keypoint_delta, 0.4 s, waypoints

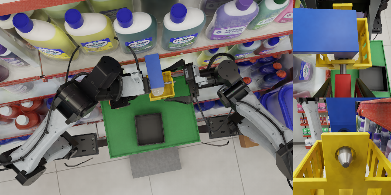R 59 1113 157, -98 0 -18, -18 1 98, 85. L -25 1058 143, 67 73 14, 18 2 -98, 27. Camera 1370, 0 99 11, 100 0 0

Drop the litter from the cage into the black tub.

R500499500490502550509502448 L500501499496499526505500474
